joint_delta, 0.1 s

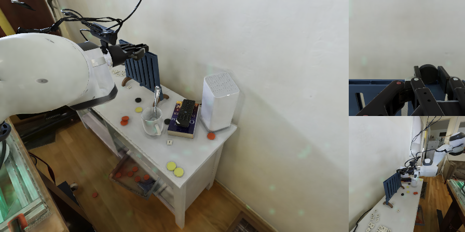R joints -83 79 65 -141 159 123 -66, 618 27 267, 99 2 -12, 2 -100 1, 30. Camera 187 -588 593, 50 51 -70, 70 -71 -3

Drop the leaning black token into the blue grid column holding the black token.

R502512495506500499502470
